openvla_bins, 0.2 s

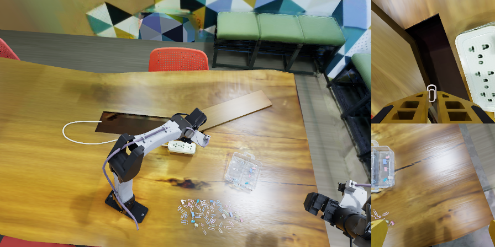R 446 266 606, 20 11 97, 89 39 -22, 94. L 24 52 973, 13 15 98, -47 88 -7, 6. Camera 968, 0 -52 -86

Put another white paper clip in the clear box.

128 128 128 128 128 128 255 146 137 123 124 132 122 0
